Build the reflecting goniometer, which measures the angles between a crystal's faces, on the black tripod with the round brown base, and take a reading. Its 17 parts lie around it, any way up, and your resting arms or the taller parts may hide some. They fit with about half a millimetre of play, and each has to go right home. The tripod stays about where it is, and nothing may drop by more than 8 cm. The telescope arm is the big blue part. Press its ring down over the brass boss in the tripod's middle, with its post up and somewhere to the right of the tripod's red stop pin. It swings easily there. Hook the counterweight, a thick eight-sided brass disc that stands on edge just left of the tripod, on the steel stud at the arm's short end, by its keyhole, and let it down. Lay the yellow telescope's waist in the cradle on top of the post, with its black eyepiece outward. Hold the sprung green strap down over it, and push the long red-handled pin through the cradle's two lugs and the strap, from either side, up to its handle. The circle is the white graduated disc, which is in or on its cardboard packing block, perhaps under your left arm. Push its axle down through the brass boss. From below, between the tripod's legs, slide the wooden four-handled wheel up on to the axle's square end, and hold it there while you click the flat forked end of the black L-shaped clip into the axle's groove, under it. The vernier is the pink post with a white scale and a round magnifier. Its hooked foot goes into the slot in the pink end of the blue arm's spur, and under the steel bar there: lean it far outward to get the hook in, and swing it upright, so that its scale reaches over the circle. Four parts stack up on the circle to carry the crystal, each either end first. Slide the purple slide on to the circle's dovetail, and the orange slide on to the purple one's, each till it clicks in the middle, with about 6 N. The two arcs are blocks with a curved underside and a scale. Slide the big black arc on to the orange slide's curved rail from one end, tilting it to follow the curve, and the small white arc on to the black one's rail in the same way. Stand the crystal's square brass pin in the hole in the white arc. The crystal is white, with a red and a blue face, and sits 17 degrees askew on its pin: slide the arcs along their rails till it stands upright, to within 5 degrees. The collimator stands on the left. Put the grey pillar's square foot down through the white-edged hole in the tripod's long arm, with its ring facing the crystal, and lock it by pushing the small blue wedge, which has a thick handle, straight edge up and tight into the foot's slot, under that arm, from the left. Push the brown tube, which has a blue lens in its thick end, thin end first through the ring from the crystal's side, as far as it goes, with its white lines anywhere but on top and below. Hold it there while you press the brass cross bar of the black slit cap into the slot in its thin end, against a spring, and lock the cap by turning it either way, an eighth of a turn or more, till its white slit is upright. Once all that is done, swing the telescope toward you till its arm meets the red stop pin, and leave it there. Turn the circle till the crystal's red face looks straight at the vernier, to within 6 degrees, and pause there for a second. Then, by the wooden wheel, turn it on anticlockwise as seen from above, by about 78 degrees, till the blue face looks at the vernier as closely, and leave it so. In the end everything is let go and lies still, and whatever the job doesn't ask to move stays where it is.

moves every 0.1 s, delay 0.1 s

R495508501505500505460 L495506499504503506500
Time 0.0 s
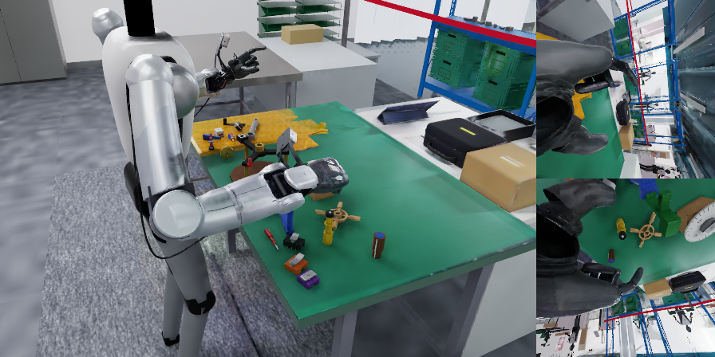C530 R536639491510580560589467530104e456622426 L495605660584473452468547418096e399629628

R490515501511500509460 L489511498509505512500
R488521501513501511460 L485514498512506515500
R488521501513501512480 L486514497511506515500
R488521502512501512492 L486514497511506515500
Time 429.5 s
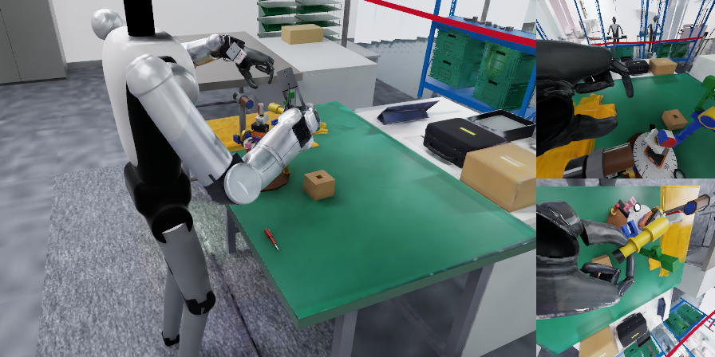C530 R519620554448551569580500560014e482625461 L500612603525585453414542530040e412605651

R500504505499501499490 L521499476509511494500
R500504504 L516498479506509495500
R500504503e503498498 L517499480506508495500
R501505503e504497498 L521500476509510494500
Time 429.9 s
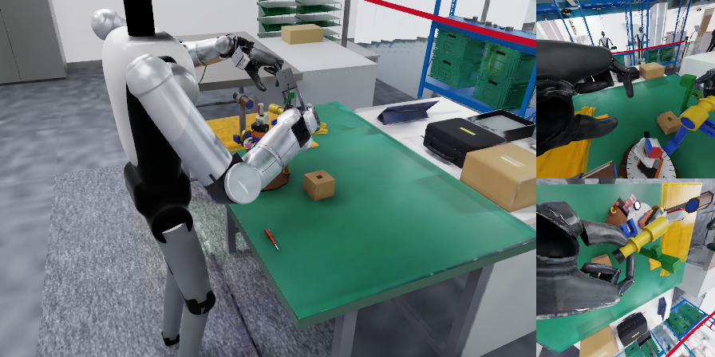C530 R519621555449551570581499559014e482625462 L508612595526588460422544545040e422602646

R501505501 L516498479507508496500
R501504501 L515498482506507496500
R501504501 L517500482507508495500
R501504501 L516499479507508495500
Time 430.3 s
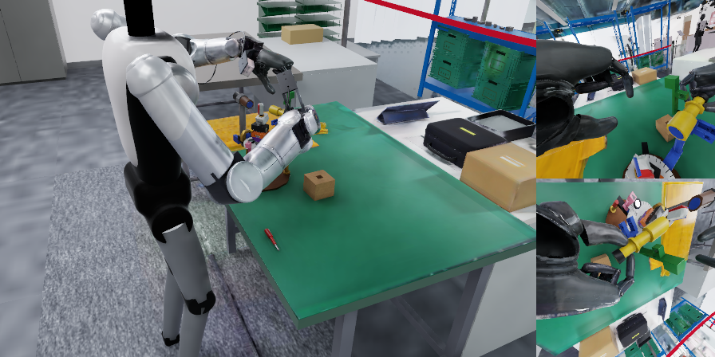C530 R519623556449551569581499559014e483625461 L514612588527590465430543557040e428598642

R500502501 L509498488504505497500
L507499490503504498500
L509500491504504498500
L508499489504504498500
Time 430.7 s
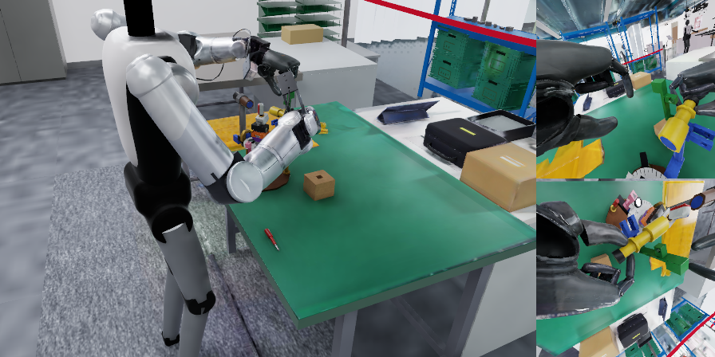C530 R519624556450552569581499559014e483625461 L518612582529591469438542566040e434594637

L507499491503503498500
L505500492502503498500
L504500494502502499500
L504500495502502499500
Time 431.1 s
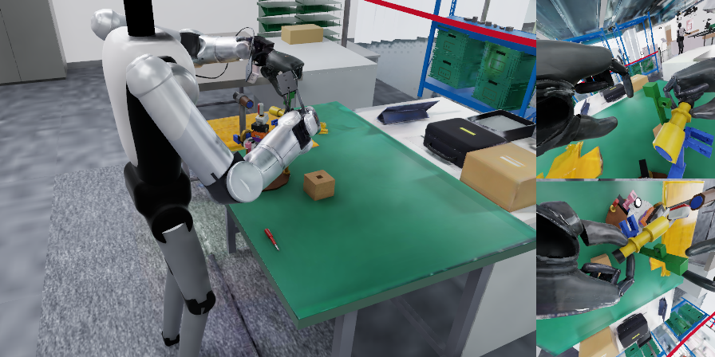C530 R519624556450552569581499559014e483625461 L520612580530591471441541569040e437592635

L504500495
L504500495501502499500
L503500495502502498500
L502500496
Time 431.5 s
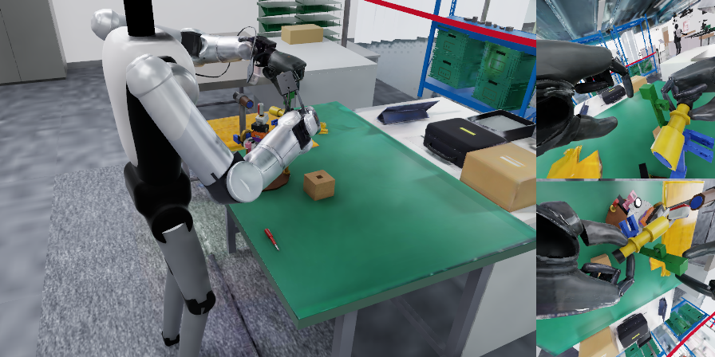C530 R519624556450552569581499559014e483625461 L522612578530591472443541571040e438591633

L501500497
hold
hold
hold
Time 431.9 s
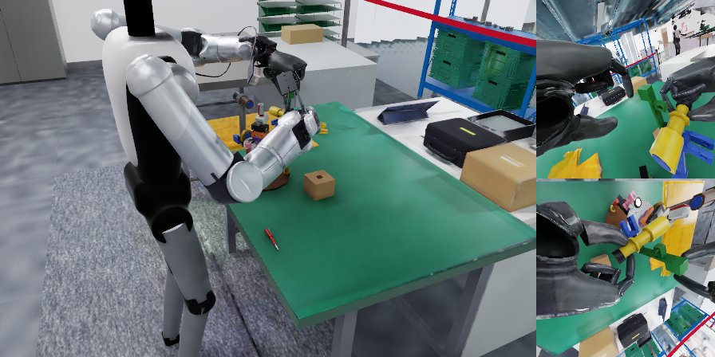C530 R519624556450552569581499559014e483625461 L522612578531591473444541572040e439591633

R501501500500501498490
R501502499500501497490
R499501499
R500501499
R500502500
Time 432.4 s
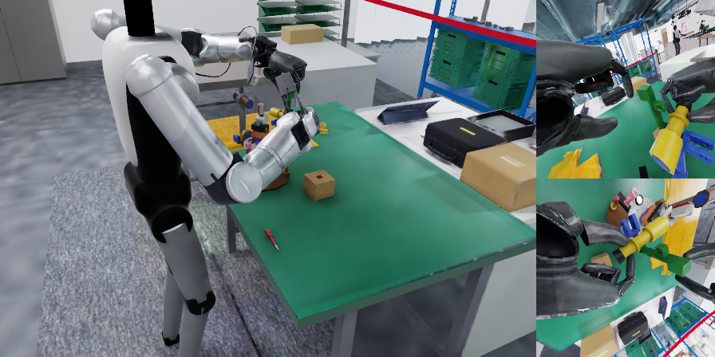C530 R519624556451553570581498558014e482625461 L522612578531591473444541572040e439591632

R500503500
R500503499
R500502499
hold
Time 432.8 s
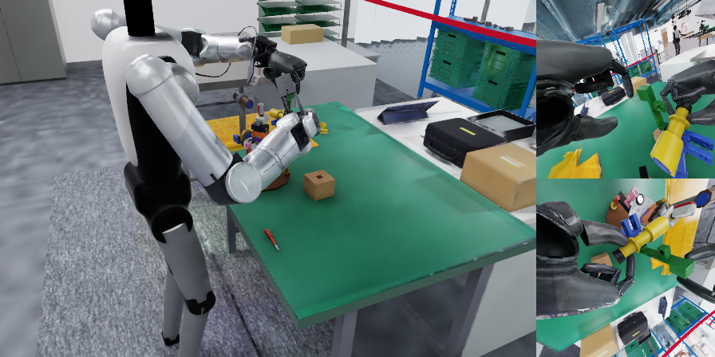C530 R519625556451553570581497559014e482625461 L522612578531591473444541572040e439591632

hold
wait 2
R501501500
R501502500501500500490
R501502500
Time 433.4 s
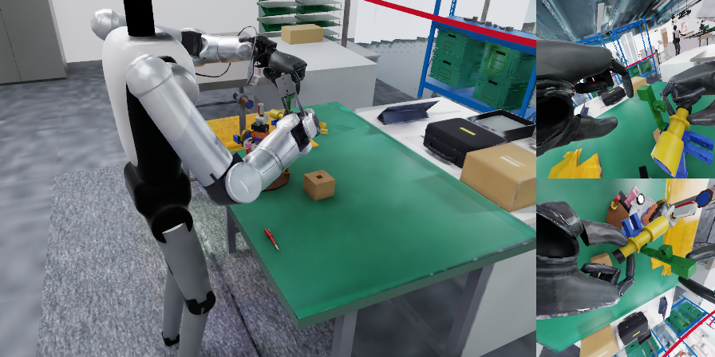C530 R519626556451553570581497559014e482625461 L522612578531591473444541572040e439591632

R500503500
R500503500
R499502500
R499502500
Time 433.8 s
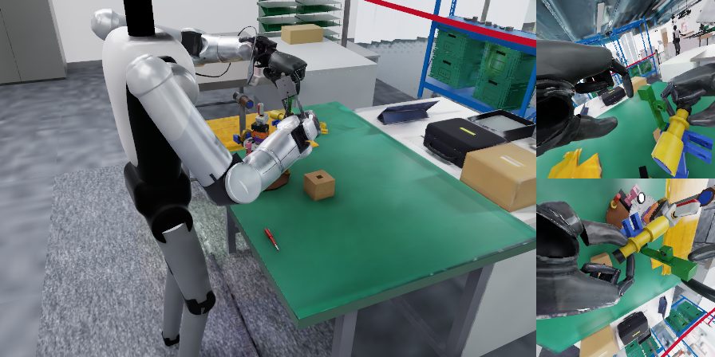C530 R520627556452552570581497558014e482625461 L522612578531591473444541572040e439591632

R499503501
R499503501
R499504500
R499504500
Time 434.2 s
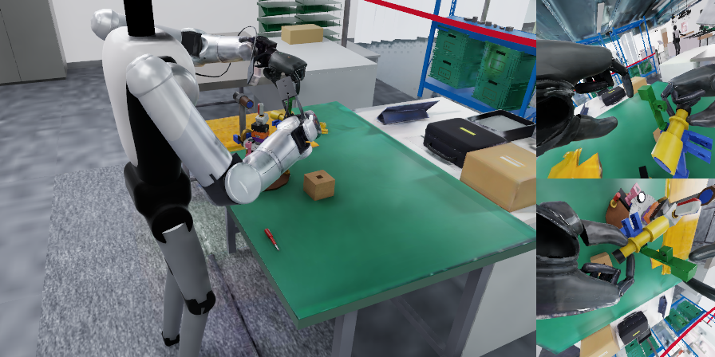C530 R520627556452552571581496558014e482625461 L522612578531591473444541572040e439591632

R499505500
R499505501
R498505501
R499502500
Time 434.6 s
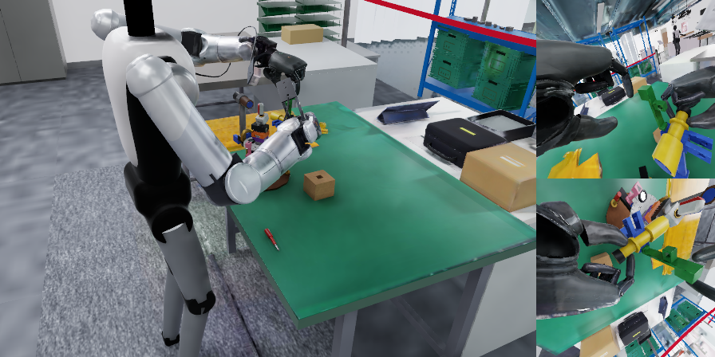C530 R520628556452552570581497558014e482625461 L522612578531591473444541572040e439591632

hold
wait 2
R499501500500500500520
R499501500500500500520
R499500501500500500514
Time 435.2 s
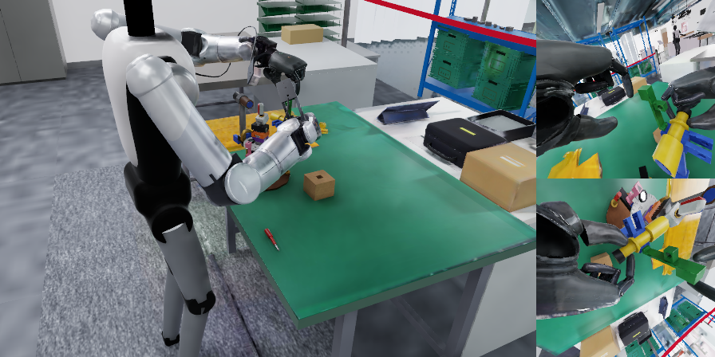C530 R520629556452552570581497558019e482625461 L522612578531591473444541572040e439591632

hold
hold
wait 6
R503492495500500500496
R507484490
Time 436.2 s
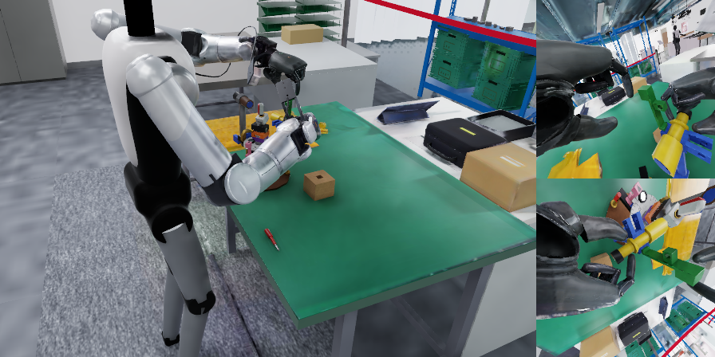C530 R520628556451552570581497558025e482625460 L522612578531591473444541572041e439591632

R511479479498501498500 L500500497
R512480472495501497500 L499500493
R509486478496501497500 L499500493
R503503478493502495500 L496501494
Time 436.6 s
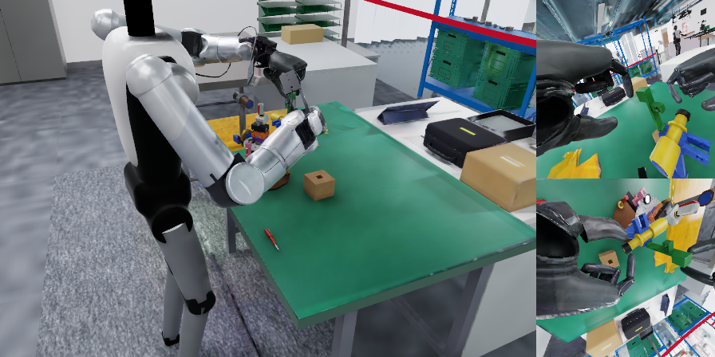C530 R523621548453555569582497558025e484623455 L522612576531591473444541572041e439591632

R497517474489503493500 L494501495
R497518476490503494500 L494501496
R495520478490503493500 L494499496
R492525477487503492500 L493498495
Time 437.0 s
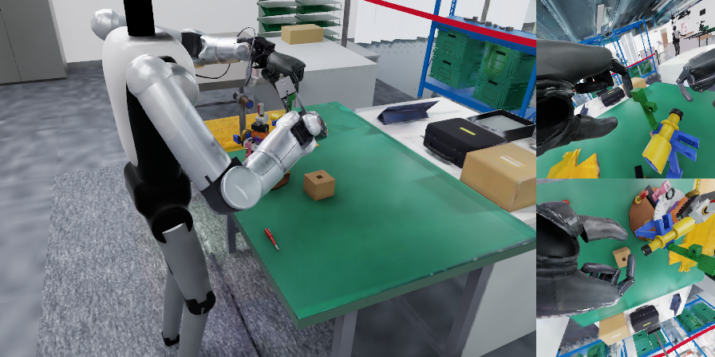C530 R522625540461568563583497555025e482622448 L520611574531591473444541572041e439592632

R493519483490502495500 L494498497
R492519485490502494500 L492497496
R490525483487504491500 L490496493
R485530481484504491500 L487497489
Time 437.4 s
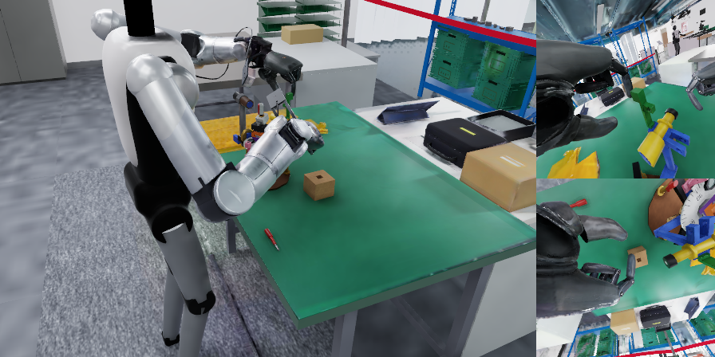C530 R520634533472581552585496552025e479621441 L518610572531591473444540572041e438593633

R485530482484503491500 L485498489
R485529482485503491500 L484500488
R485530482485503491500 L484502488
R486530480485503492500 L485505489
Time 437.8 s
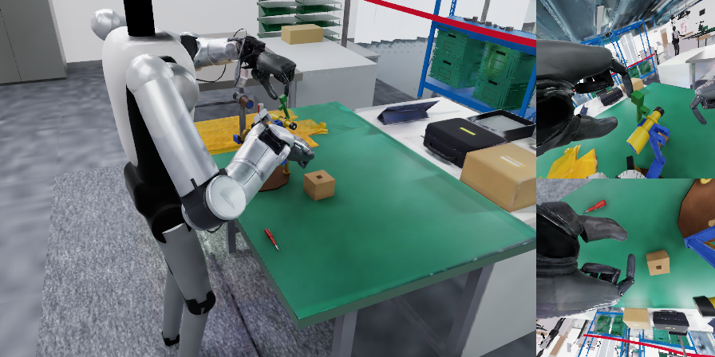C530 R515646526487593533588495548025e473622437 L512610567532591473444541572041e436595633

R487529479485503492500 L486506490
R490518487492502496500e466519509 L490505494
R489518488492503496500e470514506 L490507493
R490523482488504493500 L489509492
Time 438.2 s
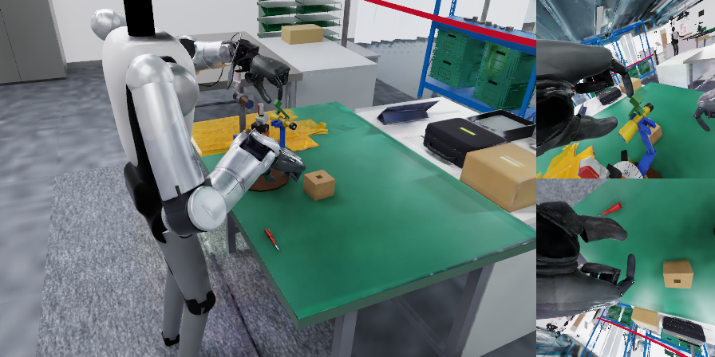C530 R511655518499599516589493545025e463627437 L508611563532591473444541572041e435598633

R489519487492502496500 L491508494
R489519487491502496500 L492509495
R490524482487503492500e472507503 L491512494
R489519488492502496500 L492510495
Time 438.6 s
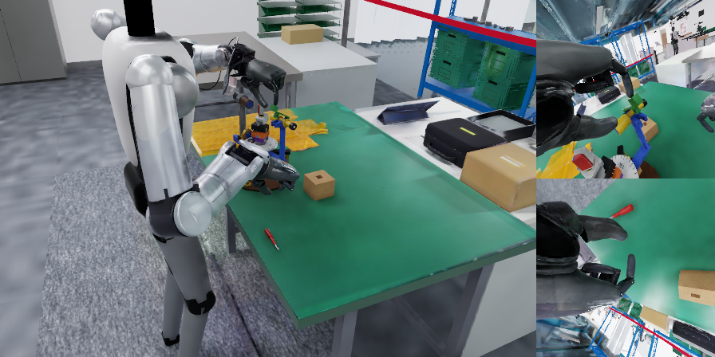C530 R508663512511599500590490542025e454629437 L504614561531591473444541572041e433601633

R489519488492502497500 L494509496
R492520484490503494500e479503503 L495509497
R490521486491502496500e477504504 L494510497
R491518489493502497500 L496507498
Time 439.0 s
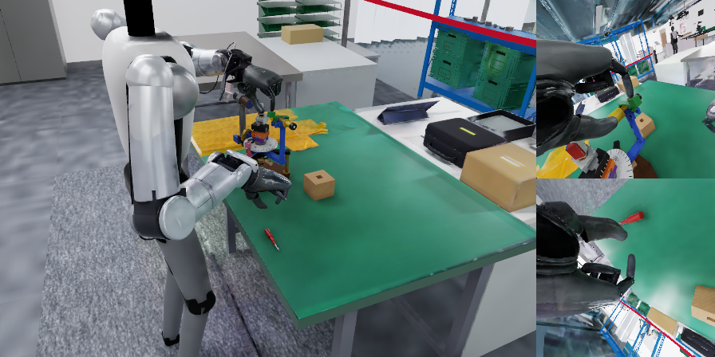C530 R505670506519597487591488541025e446631438 L502618559531591473444541572041e432603632

R493515490493502497500 L497505499
R493513491494501498500 L498504499
R495510493495501498500e481503508 L498504500
R496509494496501498500e478504511 L498504500
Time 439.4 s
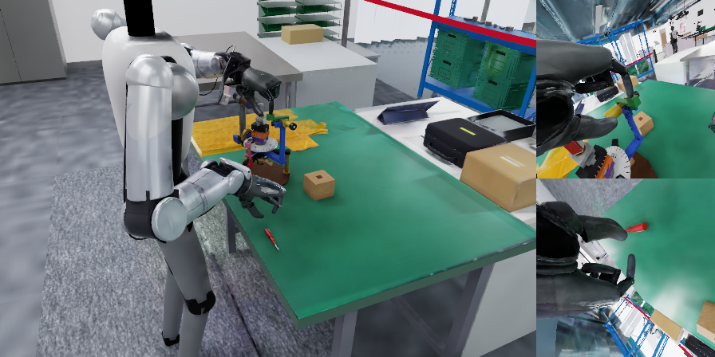C530 R503675503524595478591487540025e441631439 L501620558531591473444541572041e431604632

R494509496498501500500 L498503500
R496507495498501500500 L499503500
R498505496498501500500 L499502500
R498503498e491502506 L499504500
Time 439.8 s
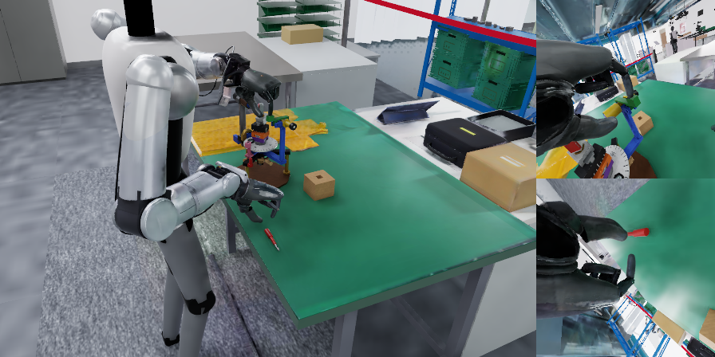C530 R502677501525593474591487539025e436632441 L501620558531591473444541572041e431605632

R499502499e491502506 L498505500e496507496
R498502499 L498505500e496507496
R499502499 L499503499
R499502499 L499502499
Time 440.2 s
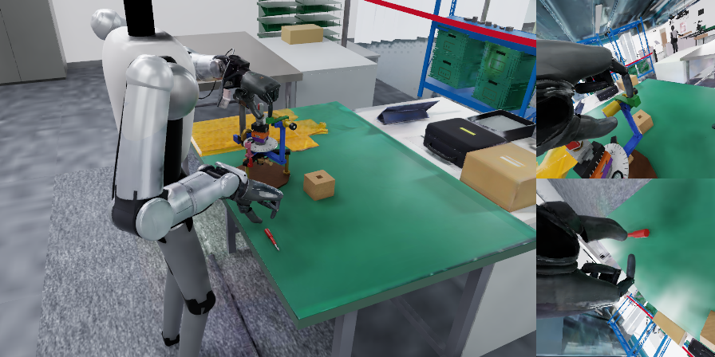C530 R502677501525593474591487539025e434632443 L501622558531591473444541572041e430607631

R499502499
hold
hold
hold
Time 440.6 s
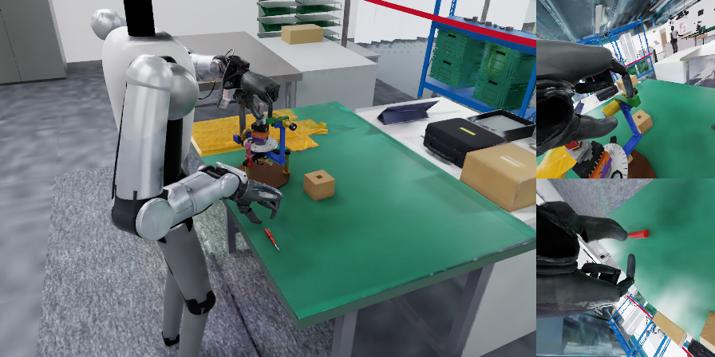C530 R502678501525593474591487539025e434632443 L501622558531591473444541572041e430607631

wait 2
R501506498500500500496
R503513496
R503516495
R504513496
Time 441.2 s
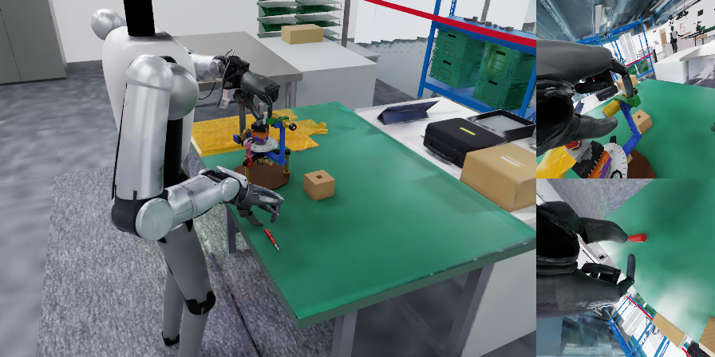C530 R502681500524593474591487539021e434632443 L500622557531591473444541572041e430607631

R503509497
R503507497
R502507498
R502506498
